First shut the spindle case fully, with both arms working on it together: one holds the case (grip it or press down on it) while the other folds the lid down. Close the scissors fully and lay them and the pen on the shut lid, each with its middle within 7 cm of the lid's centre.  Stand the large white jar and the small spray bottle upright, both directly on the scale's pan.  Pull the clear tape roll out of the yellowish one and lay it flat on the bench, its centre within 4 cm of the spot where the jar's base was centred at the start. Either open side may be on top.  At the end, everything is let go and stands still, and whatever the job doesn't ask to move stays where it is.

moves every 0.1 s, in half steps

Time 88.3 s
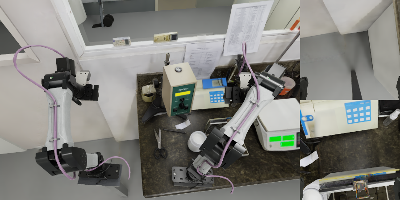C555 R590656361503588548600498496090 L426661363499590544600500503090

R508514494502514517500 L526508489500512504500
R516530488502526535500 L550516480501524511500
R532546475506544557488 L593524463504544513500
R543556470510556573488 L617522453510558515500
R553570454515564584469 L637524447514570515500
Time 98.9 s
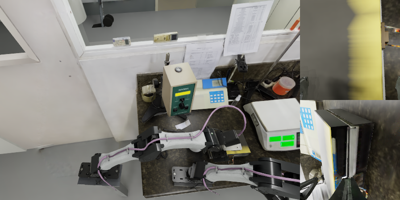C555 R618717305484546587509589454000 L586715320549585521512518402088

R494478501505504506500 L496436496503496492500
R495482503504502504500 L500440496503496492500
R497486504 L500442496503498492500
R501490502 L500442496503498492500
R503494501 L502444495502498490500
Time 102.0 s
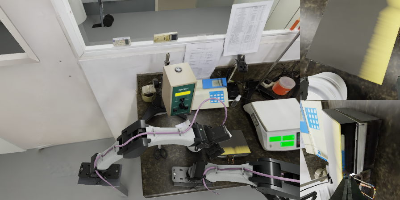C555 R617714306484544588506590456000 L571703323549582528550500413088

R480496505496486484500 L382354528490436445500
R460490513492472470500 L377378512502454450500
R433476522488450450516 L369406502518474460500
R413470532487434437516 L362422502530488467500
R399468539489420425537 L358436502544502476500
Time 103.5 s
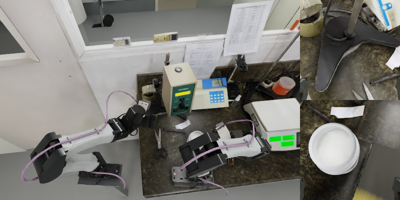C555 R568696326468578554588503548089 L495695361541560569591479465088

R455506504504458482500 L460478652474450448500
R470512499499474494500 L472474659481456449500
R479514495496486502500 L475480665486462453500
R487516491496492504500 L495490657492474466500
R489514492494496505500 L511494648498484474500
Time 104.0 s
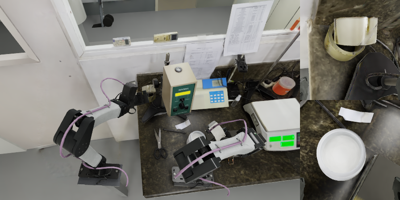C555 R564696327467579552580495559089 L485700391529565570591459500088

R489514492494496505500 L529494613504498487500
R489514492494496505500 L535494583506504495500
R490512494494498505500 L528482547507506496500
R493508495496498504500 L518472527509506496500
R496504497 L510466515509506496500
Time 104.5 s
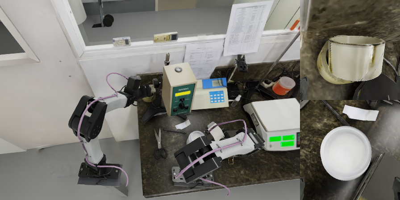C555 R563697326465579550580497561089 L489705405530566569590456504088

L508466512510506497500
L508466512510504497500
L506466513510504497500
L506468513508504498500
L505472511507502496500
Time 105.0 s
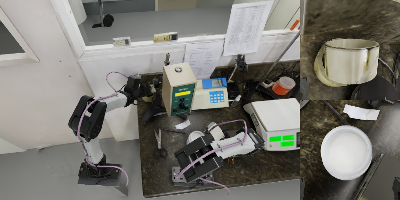C555 R563697326464580549579498561089 L490703407531564570589455501088

L503480505
L500488500
L499492498
L499492498
L499492498
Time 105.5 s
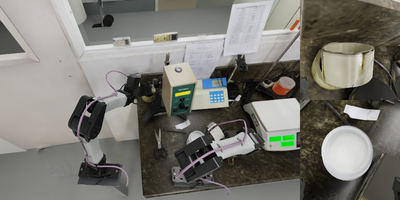C555 R563697326464579549579498561089 L490701407532563571589454500088

L499496498
hold
L499504498
L499504498
L499504498
L499504498
L499504498
L499504498
L499504498
L499504498
L499504498
L499504498
R499530516504504496500 L499504498
R497560535507508492500 L499504498
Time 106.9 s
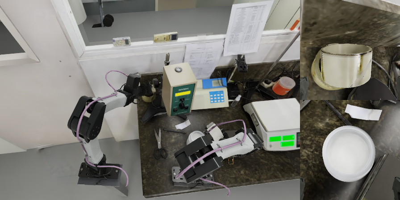C555 R561700326463579548579500561089 L490700407532562571589454499088

R485566546505508493500 L499504498
R486550556505510493500 L499504498
R495526558508510494500 L499504498
R500500500500500500500 L499504498
R500500500500500500500 L499504498
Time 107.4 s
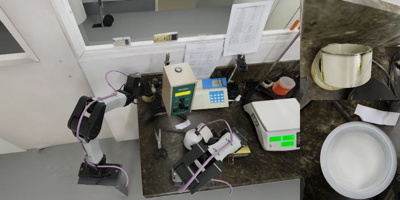C555 R555708329461580546577501564089 L490700407532562571589454499088

R520484481499508503500 L499504498
R515486495 L499504498
R514488497 L499504498
R511490499 L499504498
R511490499
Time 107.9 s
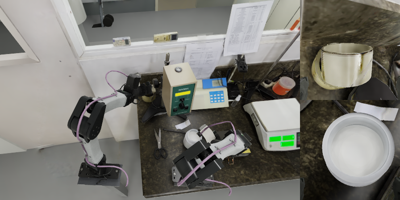C555 R556707327460579546578503563089 L490701407532562571589454500088

R511490499
R511490499
R509494500
R507498501
R505500502
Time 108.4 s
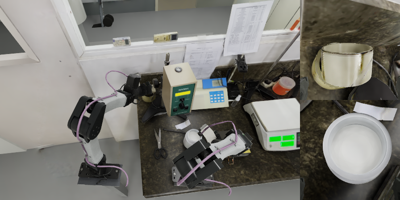C555 R556706327460579546578502563089 L490701407532562571589454500088

R505500502
R511500508504502494500
R516500514507506492500
R514502520508506489500
R512504523508508489500
R504506525506508495500
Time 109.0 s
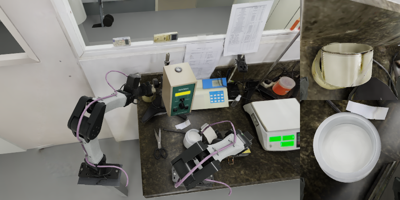C555 R558706329466581548579497561089 L490701407532562571589454500088

R493510526504506500500
R487514527504506503500
R483514529504506503500
R484512530504506503500
R485512532504506503500
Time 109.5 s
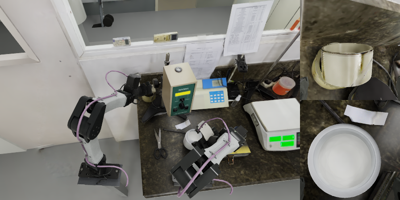C555 R556707333466581548579496561089 L490701407532562571589454500088

R484512530504506503500
R484512530504506503500
R485512528505506502500
R488512526504506503500
R488510521
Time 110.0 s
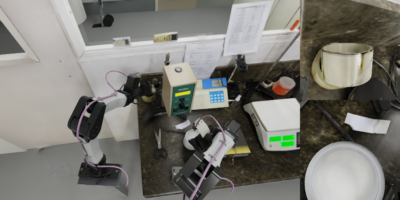C555 R553708337466581548579497561089 L490701407532562571589454500088

R488508521503504501500
R489508514503502501500
R492510511
R496510506
R496510506
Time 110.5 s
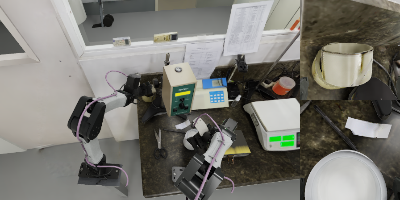C555 R551708338465580548579498561089 L490701407532563571589454500088

R498508505
R498508505
R498508505504498498474
R498506505504498498474
R500502504502500499486
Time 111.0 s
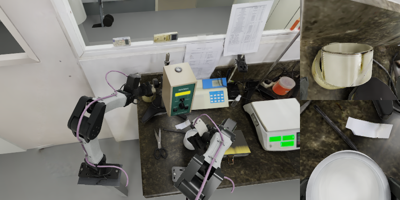C555 R551709338465580548580498561075 L490701407532563571589454500089

R499502503502500499488
R501502502502498499488
R501502502502498499488
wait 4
R496460500504498503490
R487418497505496506490
R493392490507494505490
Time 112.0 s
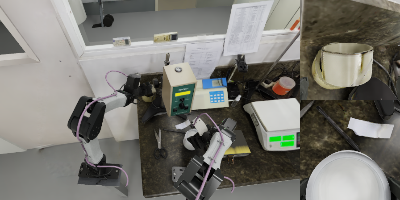C555 R550706338464581547579499561075 L490701407532563571589454500089

R501372488511496504490
R521378494512504501490
R534386501513510503490
R569398522511530504490
R600406540511546504490
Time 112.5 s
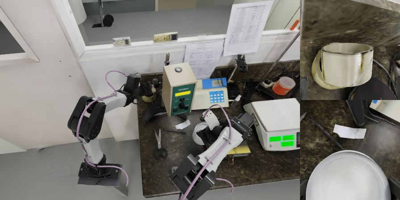C555 R561688338474580553585493553075 L490701407532563571589454500089

R635414556511560504490
R661416567513568500490
R678420570515570495490
R684420569514570493490
R686424564514570493490
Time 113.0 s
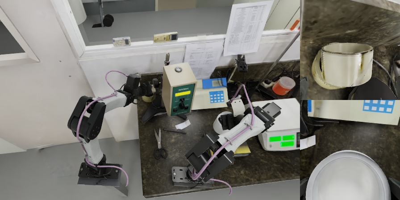C555 R591679350494580560599496516075 L490701407532563571589454500089

R685424562514572493490
R690420558514574493490
R693416556515576490490
R697416554514580488490
R697420549515584486490
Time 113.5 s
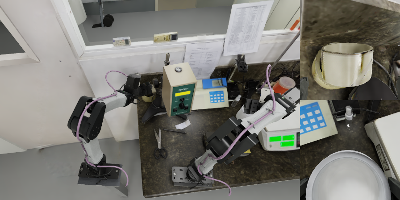C555 R621675361516581557597497477075 L490701407532563571589454500089

R693428547515584486490
R693432542515584486490
R678432543513576487490
R665428543513570487490
R634444536512558487490
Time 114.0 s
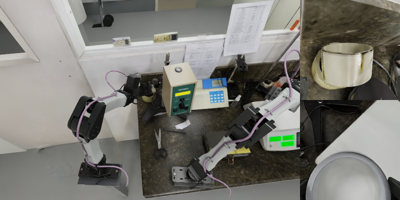C555 R659673371542580542575496434075 L490701407532563571589454500089

R610464528509550491490
R574494514508536494490
R552514510506524495490
R527518500504516494490
R522514500504510491490
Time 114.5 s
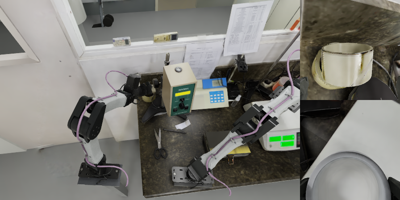C555 R669681374545583534563498423075 L490701407532563571589454500089

R524500504507508487490
R515506499503506492490
R512508496500506496490
R508510494
R505510493
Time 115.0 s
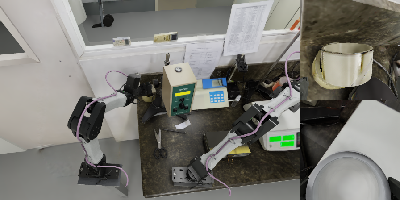C555 R670682375548580536562498422075 L490701407532563571589454500089

R504510489
R504510489496504502490
R502510490496504502490
R502510490496504502490
R504510489496504502490
R503510492496504502490
R503508492496504502490
R503508492496504502490
R503508492
R503508492
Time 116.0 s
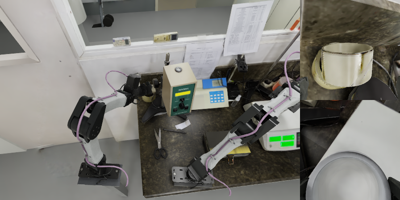C555 R670682375549580536562498422075 L490701407532563571589454500089

R503508492
R503508492
R501508493
R500508496
R500508496
R500508496
R500508496
R500508496
R500506496
R500506496
R501506497
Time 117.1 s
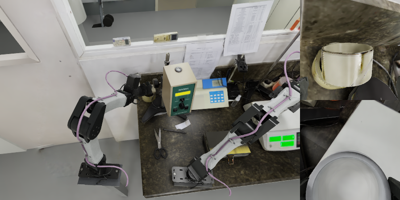C555 R671682375549580536562497421075 L490701407532563571589454500089

R501506497
R501506497
R501506497
R501506497498500501515
R501506497498500501515
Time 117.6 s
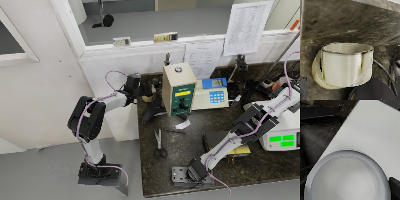C555 R670683374548581534561497421083 L490701407532563571589454500089

R500504500500500500511
R501488506
R501488506
R501488506
R490468498501498502500
R479446490498498505500
R480414492501498502500
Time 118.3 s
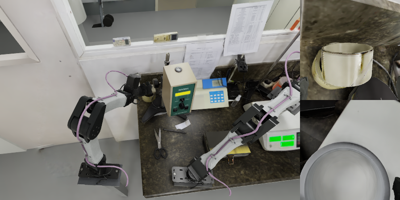C555 R669683372546584530560495420089 L490701407532563571589454500089

R486386498507496496500
R468386507509482491500
R445404510506470490500
R417446508502458490500
R405452511505450484500
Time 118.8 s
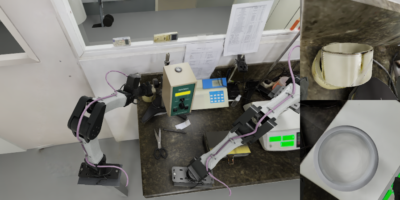C555 R662678368540587527567491426089 L490701407532563571589454500089

R380460511509440482491
R368464517510432479491
R346476523507416487485
R333486527502404495490
R335490533505398497485
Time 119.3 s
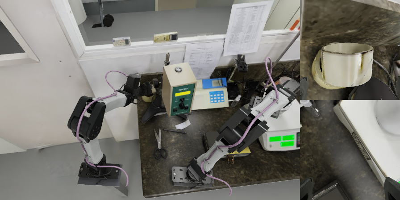C555 R631686363524592531592489462069 L490701407532563571589454500089

R332498530507396501490
R327506521512398505486
R326512515515400508491
R325514511521400510486
R326514510525400510491
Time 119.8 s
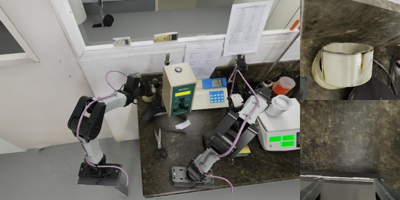C555 R601697360498595531599497514049 L490701407532563571589454500089

R325514511529400514487
R325514511533400517491
R327516512538400522495
R329518511543402523500
R335516510545406527500
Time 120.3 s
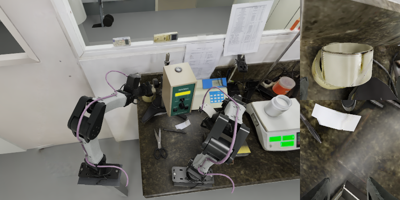C555 R563710353465591522568509573036 L490701407532563571589454500089

R341514508547410528500
R360506507546422529500
R376502506542432530500
R404490510536450527500
R424484513529462523500
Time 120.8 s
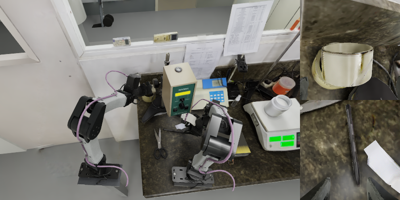C555 R541716347446583511527505596036 L490701407532563571589454500089

R450478516525478519500
R465474520520488517500
R474474520516496514500
R476472519514498515500
R476472519513498513500
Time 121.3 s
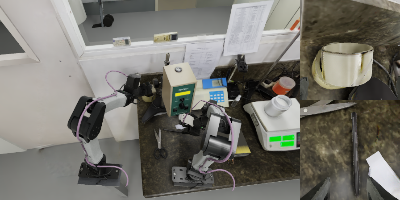C555 R538717347443582511521501598036 L490701407532563571589454500089

R477472516513498513500
R479474515511498513500
R485476514510500511500
R490482512508500507500
R496486509506500504500
